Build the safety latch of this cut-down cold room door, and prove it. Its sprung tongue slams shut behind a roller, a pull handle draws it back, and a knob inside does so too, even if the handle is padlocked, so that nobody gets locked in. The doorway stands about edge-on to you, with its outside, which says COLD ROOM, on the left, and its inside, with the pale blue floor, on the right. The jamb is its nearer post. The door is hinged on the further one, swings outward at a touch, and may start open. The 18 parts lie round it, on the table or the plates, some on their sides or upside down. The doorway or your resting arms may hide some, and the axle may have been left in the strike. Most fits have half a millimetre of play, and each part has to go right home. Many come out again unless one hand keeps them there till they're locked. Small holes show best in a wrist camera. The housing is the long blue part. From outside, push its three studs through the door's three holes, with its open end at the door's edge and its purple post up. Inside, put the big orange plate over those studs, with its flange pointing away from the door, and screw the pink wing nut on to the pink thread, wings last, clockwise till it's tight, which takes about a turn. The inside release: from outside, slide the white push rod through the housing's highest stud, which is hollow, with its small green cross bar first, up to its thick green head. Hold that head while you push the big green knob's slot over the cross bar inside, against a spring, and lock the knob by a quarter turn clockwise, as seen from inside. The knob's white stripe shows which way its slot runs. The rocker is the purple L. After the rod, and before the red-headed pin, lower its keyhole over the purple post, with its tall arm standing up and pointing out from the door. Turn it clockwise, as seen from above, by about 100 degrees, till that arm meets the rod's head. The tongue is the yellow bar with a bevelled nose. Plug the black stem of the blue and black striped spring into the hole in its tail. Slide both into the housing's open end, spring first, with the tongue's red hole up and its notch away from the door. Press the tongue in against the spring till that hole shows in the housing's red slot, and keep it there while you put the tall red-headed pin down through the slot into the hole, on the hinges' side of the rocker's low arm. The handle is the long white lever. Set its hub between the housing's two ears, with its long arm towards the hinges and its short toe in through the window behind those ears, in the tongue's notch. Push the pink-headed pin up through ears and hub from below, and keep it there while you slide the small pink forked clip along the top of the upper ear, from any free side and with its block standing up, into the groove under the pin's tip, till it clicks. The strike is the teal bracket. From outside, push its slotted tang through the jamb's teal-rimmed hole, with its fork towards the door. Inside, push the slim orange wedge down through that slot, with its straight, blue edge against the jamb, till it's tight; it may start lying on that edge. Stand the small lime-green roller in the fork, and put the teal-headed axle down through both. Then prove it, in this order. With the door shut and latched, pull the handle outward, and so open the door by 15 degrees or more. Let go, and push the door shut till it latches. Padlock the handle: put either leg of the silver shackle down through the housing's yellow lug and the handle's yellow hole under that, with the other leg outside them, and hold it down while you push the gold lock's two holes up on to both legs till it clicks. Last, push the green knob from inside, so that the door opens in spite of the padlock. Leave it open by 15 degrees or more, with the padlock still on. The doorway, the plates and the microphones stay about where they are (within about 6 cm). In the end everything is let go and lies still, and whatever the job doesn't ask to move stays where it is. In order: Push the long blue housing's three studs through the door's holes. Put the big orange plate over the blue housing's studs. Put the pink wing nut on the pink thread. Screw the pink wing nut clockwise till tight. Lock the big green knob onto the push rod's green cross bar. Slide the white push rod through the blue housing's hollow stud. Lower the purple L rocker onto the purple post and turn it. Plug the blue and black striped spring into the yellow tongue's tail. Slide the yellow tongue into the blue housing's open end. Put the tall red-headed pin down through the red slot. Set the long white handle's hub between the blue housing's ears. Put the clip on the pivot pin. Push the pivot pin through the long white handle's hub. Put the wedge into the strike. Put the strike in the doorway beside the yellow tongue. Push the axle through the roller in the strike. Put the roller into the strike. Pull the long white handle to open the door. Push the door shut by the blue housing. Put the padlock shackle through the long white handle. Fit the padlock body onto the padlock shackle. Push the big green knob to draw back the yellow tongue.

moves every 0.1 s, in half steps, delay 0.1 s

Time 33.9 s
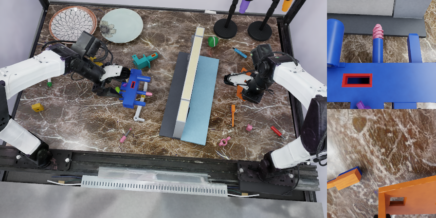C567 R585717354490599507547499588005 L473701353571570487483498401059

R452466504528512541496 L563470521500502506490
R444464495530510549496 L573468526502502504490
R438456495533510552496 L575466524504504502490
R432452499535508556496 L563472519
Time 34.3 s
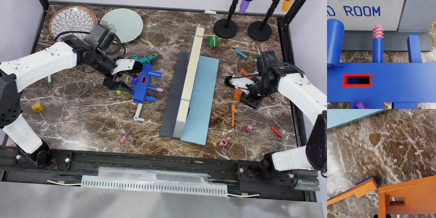C567 R581715350477596516551498586005 L483697356570570484480498402059

R428452500535506560496 L557474519
R428450498533502562496 L555480515504498502490
R426446498533498562496 L557482509506498502490
R424440498533494562496 L556486503506498502490
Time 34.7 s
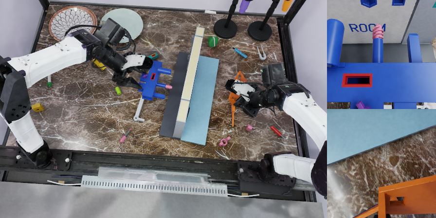C567 R574713346457586527553500585005 L490694357570570483478498403059

R424440496533490564496 L558488499506498502490
R422436492533484564496 L544488504506496500490
R421434490533480562496 L530488509508496500490
R423430488533476560496 L521486515508494498490
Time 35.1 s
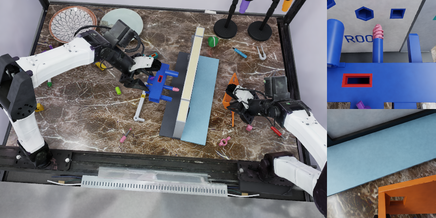C567 R566710342437570534551504586005 L496694355568570481476497403059

R425430488533472560496 L519486517510496498490
R440434493526476547496 L519484517510496498490
R443436491526474543496 L519486515510496498490
R447436491526472539496 L517486515510496498490
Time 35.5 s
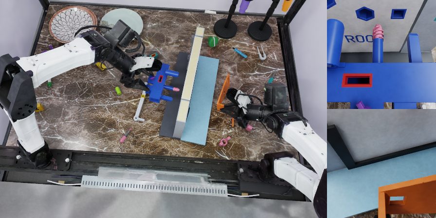C567 R559707339422553534544507590005 L496694356568571482477497403059

R449444484524472537496 L514490509508498498490
R457450486520476531496 L510494506
R461452488517478527496 L504498504
R465456490515478525496
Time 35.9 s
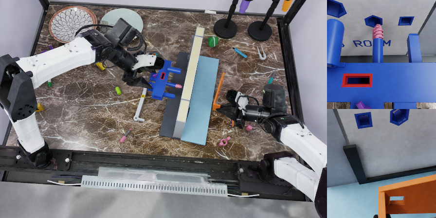C567 R554704337414542531536505593005 L498693357569571485478501402059

R467460486515478525496
R467462484513476523496
R467462482515476523496
R469460485515478521496
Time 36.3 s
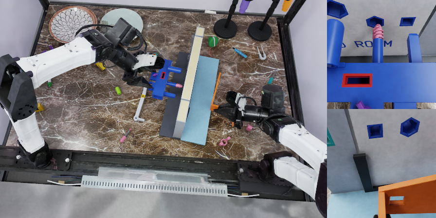C567 R552703336410535527530505595005 L498692358569571486479501402059

R475464487513482519496
R482466491511486515496
R484468491509488514496
R486470491509488512496
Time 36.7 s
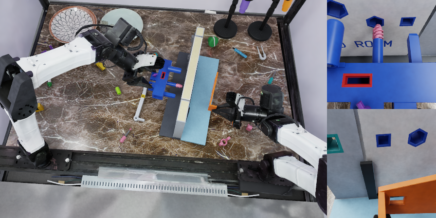C567 R550701336408530524526504596005 L498692358569571486479501402059

R486474491506488510496
R490478493506490508496
R492484496504494506496
R496488500
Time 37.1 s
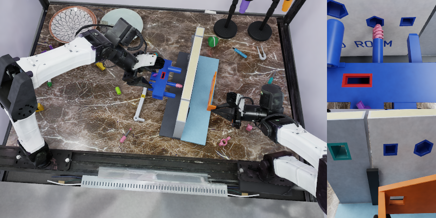C567 R549699334406526521522503597005 L498692358569571486479501402059

R498492502
hold
hold
hold
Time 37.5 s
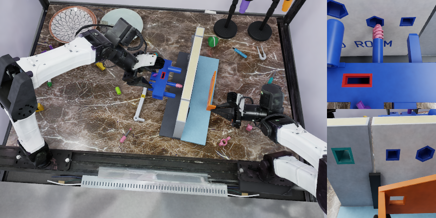C567 R548698334405525520521502598005 L498693358569571486479501402059

L500504500
L502506504498498500490
L504506502
L504506502
L504502502
L506496504
L506496502
L504496504
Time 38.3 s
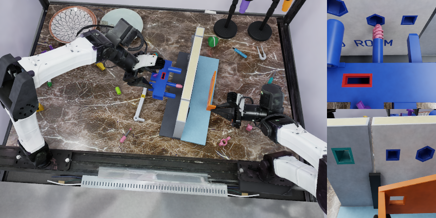C567 R548698334405525520521502598005 L498694358569571485479500402059

L504494504
L504492504
L504492504
L504492504
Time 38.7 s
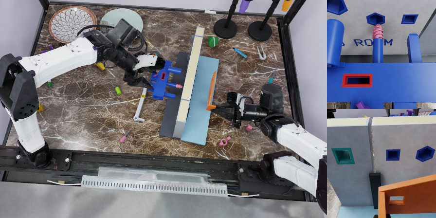C567 R548698334405525520521502598005 L498694358569571485479500402059

L504492504
L504492504
L504494502
hold
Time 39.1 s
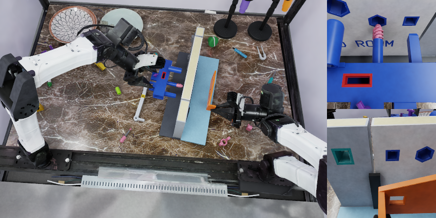C567 R548698334405525520521502598005 L499693358569571486479500402059

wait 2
L506500498
L512500497
L516500495
L518500495
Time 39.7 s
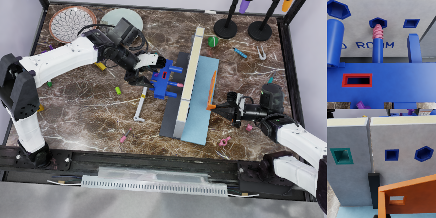C567 R548698334405525520521502598005 L500693358569570485479500402059

L518500497
L516498499
L514498501
L510500500
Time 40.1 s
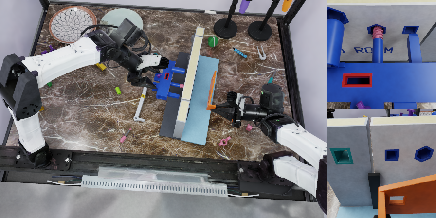C567 R548698334405525520521502598005 L502693357570570485479499402059

L504502500
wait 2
L504500502
L506500502502500500490
L508500502
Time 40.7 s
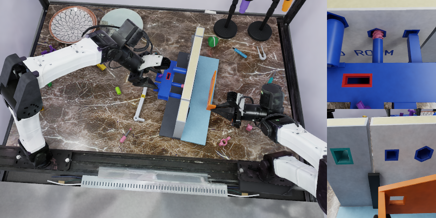C567 R548698334405525520521502598005 L503693357570570485479500402059

L508500502
L510498502
L510498502
L508498500
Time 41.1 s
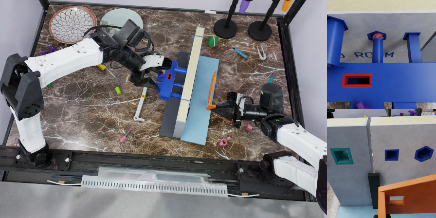C567 R548698334405525520521502598005 L504693357570570485479500402059

L504498498
L504498498
hold
L504498498
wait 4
L514500497
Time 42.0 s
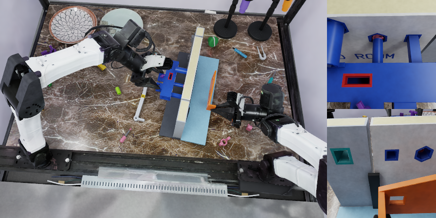C567 R548698334405525520521502598005 L505693357570570485479500402059

L526500497
L522500497
L520500499
L516500499
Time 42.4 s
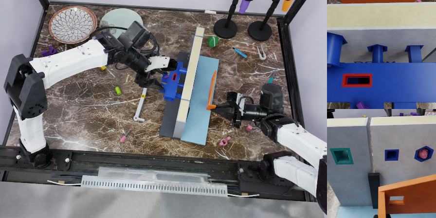C567 R548698334405525520521502598005 L509693356570570486479501402059

L516500499
L516500499
L514500499
L510500500
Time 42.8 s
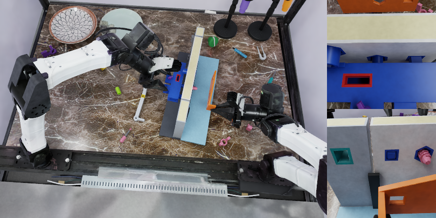C567 R548698334405525520521502598005 L512693355570570486480501402059

L510500500
L510502500
L506500500
hold
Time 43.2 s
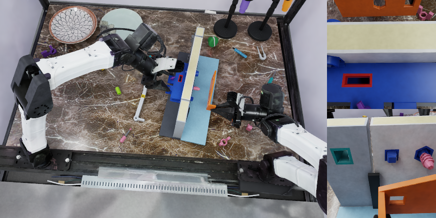C567 R548698334405525520521502598005 L514693355570570486480501402059

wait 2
R488500505502502500496
R481498511
R473498513504504500496
R479500515
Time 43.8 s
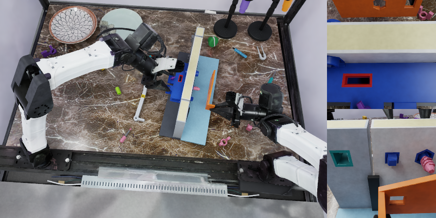C567 R547697335405525520521501598005 L514693355569571486480501402059

R481500513
R483500513500504500496
R480502509
R478504507498500500496
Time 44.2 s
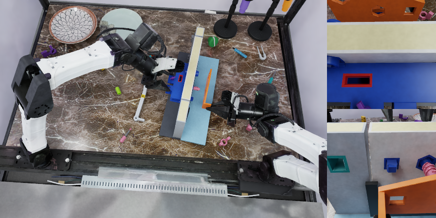C567 R544698336406525521522500598005 L514693355569571486480501402059

R478502507
R482500507
R490498506
R494496508
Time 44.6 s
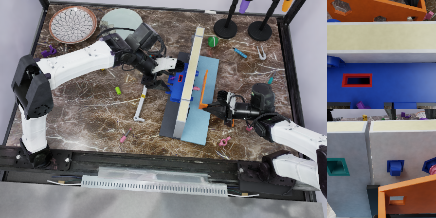C567 R541699336406526520521501598005 L514693355569571486480501402059

R496496506
R496498504
R496498504
R496500504
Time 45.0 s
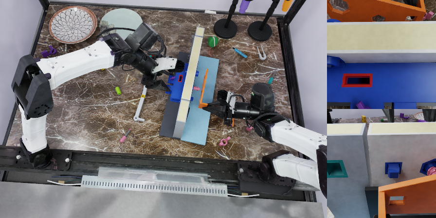C567 R541698336406526521521501598005 L514693355569571486480501402059

hold
hold
hold
hold
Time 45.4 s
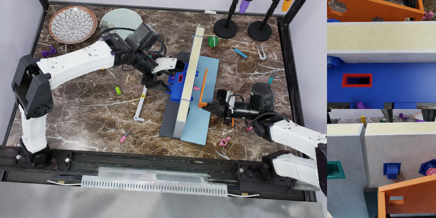C567 R541698337406526521522501598005 L514693355569571486480501402059

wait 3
R494498502
R488496507500502500496
R488498507
R488500507
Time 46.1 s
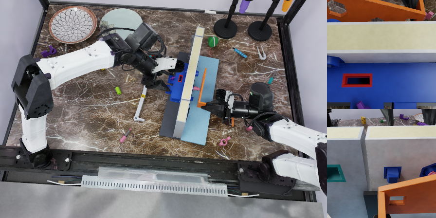C567 R540698337405525520521501598005 L514693355569571486480501402059

R488502505
R488502505
R486500503
R486500505
